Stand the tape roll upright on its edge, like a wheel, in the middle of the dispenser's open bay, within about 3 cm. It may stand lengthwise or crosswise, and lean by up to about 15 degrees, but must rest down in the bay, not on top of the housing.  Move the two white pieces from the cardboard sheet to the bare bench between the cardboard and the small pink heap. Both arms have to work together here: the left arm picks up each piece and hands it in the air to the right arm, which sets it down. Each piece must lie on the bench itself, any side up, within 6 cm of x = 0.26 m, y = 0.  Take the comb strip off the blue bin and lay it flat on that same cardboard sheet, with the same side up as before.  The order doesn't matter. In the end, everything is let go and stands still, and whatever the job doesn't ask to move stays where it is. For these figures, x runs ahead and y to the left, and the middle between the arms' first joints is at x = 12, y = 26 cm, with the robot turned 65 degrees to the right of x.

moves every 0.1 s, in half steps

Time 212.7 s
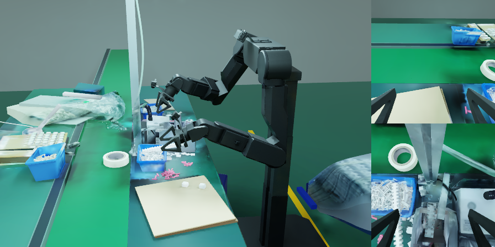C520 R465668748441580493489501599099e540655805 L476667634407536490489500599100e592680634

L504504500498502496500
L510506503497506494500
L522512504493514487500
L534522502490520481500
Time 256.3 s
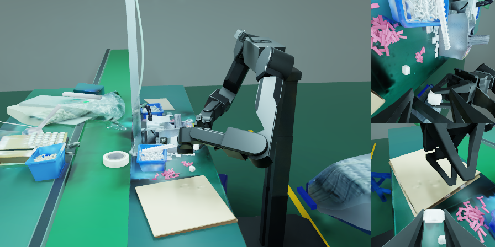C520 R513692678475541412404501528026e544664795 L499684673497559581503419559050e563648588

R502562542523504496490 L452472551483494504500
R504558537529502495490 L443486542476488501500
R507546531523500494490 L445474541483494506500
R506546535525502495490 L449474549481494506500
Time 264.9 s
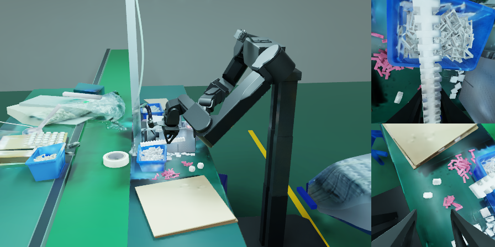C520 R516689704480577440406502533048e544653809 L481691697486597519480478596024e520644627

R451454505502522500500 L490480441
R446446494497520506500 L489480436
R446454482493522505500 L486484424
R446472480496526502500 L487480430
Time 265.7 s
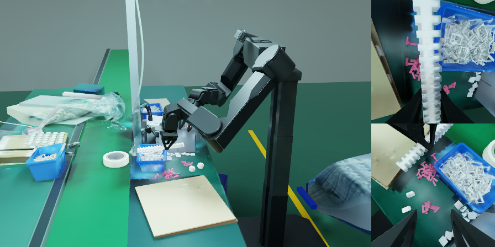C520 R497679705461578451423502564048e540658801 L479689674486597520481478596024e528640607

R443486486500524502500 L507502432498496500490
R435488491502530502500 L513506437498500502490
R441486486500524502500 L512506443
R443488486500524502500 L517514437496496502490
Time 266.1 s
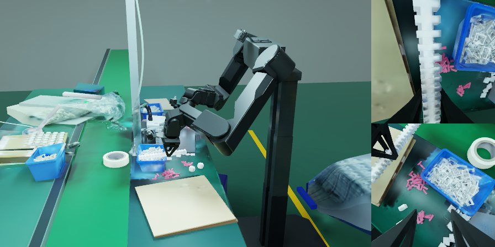C520 R488678705454579460436502577048e536661794 L482692663486597518480480596024e534639599

R434488493502530502500 L520516440494498503490
R443488488500524502500 L520516448494500503490
R437488485500524502500e454492455 L524522446494498503490
R427492490502528498500e447484452 L527526451494500503490
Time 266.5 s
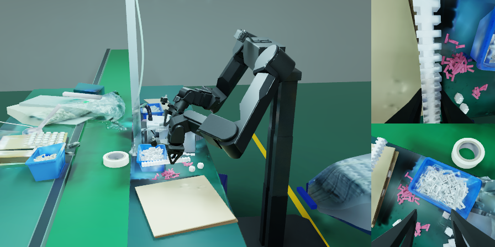C520 R477676706447580470453502588048e531661787 L487698653485598514481484597024e541640593

R433492487506522501500 L527524455494500501490
R436500481504514498500 L521518456494498503490e538508480
R431514483505510494500 L518516462493500505490e536508482
R417516487505512494500 L526524461496498502490
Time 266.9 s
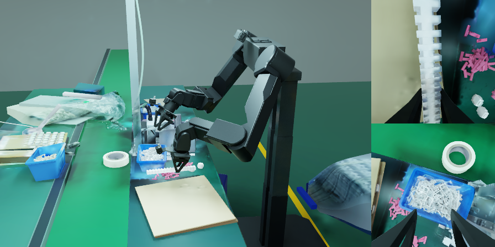C520 R465677704447582478462501592048e524658780 L493704646484598509481488598024e548641590

R439504490502508498500e456472477 L515512467
R445512488505500494500e457468483 L507506475496498502490
R437522487509494495500 L500506480
R420530496509498493500 L507514475496500504490
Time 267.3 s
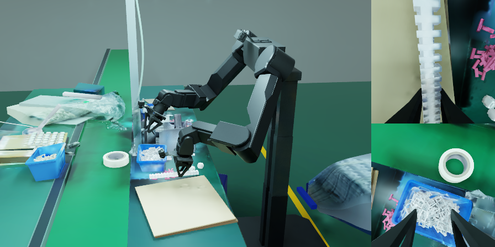C520 R455679703449584479461500592048e517654777 L495706643484598508482490598024e551642588

R447520492505500494500 L507512475
R445518488503496494505 L500506480
R437524483503490492505e461464474 L495506485
R421528490507492491500e452454463 L498512482
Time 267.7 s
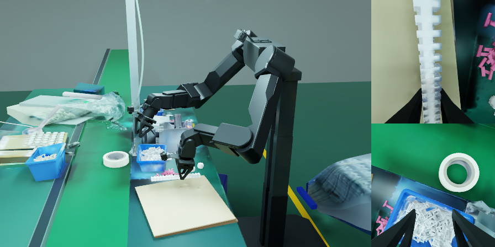C520 R443684701456587477455501590052e511649773 L497709642484598507483490598024e553642588

R442516494509494495500 L498510482
R451526491505496492500 L494508483
R448536482505488490500 L492508485
R431534489507490489500 L493512485
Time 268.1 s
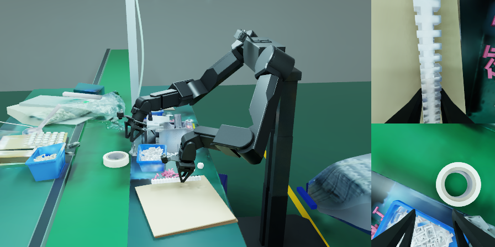C520 R435689700462589476449501586052e506644769 L497711641483598506483491598024e554643588

R444518494507498493500 L493508487
R460526498507500495500 L493508489
R477540492507496493500 L491508491
R481544494507498491500 L493508491
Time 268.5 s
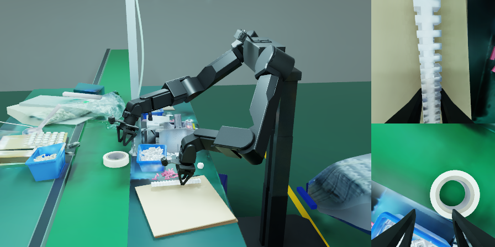C520 R426695699467592478446501584052e500637761 L497714639483598505483492598024e554644588

R479526494505498494500 L494506495
R481516494504500496500 L492504499
R485514494504500496500 L492502499
R493514489 L492504497
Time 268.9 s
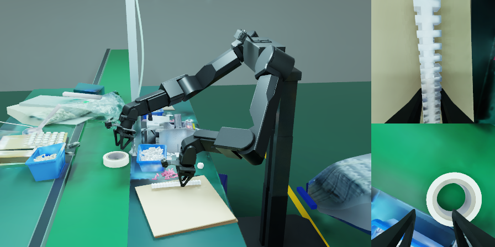C520 R423699699470593479446501584052e498634755 L497715639483598505483492598024e555644588

R495512489504500498500 L492504497
R495512491 L492506497
R495512489504498498500 L492504497
R495506489 L492502497
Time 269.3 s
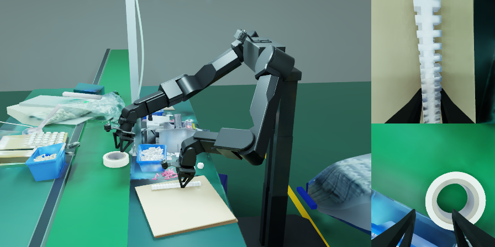C520 R423702699471594480446501584052e498633752 L497717639483598505483492598024e555645588

R495500489 L492500497
R497494490 L492500497
R497494490 L492500497
R497494488 L492500497
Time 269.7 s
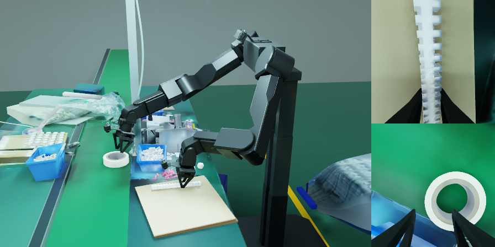C520 R423703699472594481446501584052e497632751 L497717639483598505482492598024e555645588

R497494490 L492500497
R499494490 L494500497
R499496494 L496500498
hold
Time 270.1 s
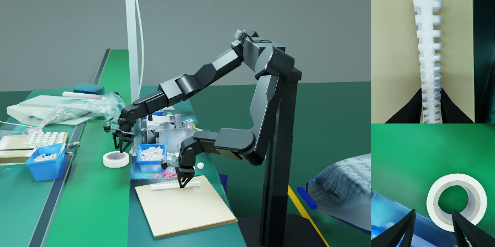C520 R422702698471594481446501584052e497632750 L497717639483598505482491598024e555645589

hold
hold
hold
hold
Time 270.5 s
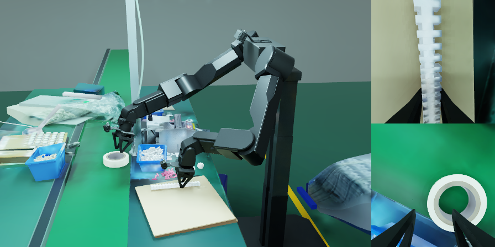C520 R422702698471594481446501584052e497632750 L496717639483598505482491598024e555645589

R500502502 L498500498500500500523
R498504500498502502500 L500500498500500500523
R498510500495504508500 L503490494498498500519
R500518498493504511500 L505484488
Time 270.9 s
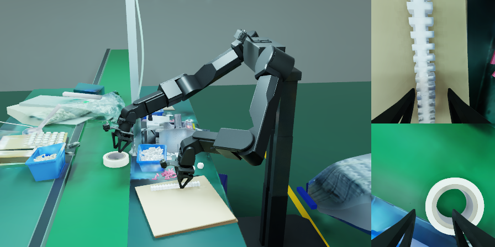C520 R421702698468593480447500585052e497632750 L496717641483598507482490598046e554646589

R505528494490506515500 L509458491498500500505
R506536501488508517500 L511432489
R504532504488506515500 L506412497499506506500
R501526510491508513500 L496404504501506508500
